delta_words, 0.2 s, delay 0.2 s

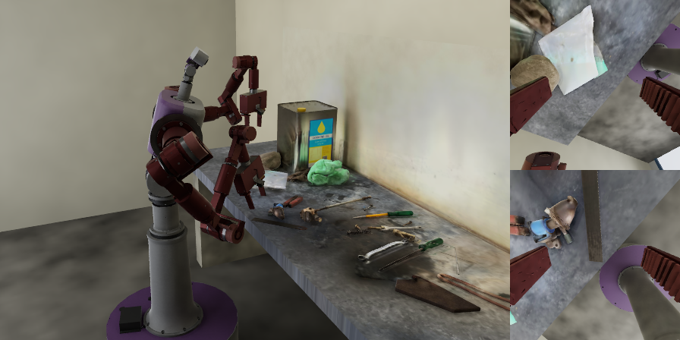R 9 750 1711, 28 96 6, -46 19 -87, 92. L -8 550 2107, -1 100 0, -55 0 -84, 92. Base. Head 0 36. Camera 852, 0 34 94, 100 0 0

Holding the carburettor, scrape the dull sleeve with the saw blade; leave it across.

R right 0 tipaway 0 L right 0 tipaway 0 B515486510
